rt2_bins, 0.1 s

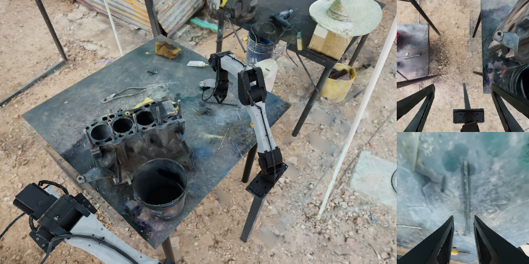R 420 -511 46, -1 2 -100, 50 -86 -2, 36. L 281 352 308, 47 0 -88, 0 -100 0, 98. Camera -174 332 1052, 41 -47 -78, -75 -66 0

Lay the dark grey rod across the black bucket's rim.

0 128 128 128 128 128 128 162 128 128 128 128 128 128 0
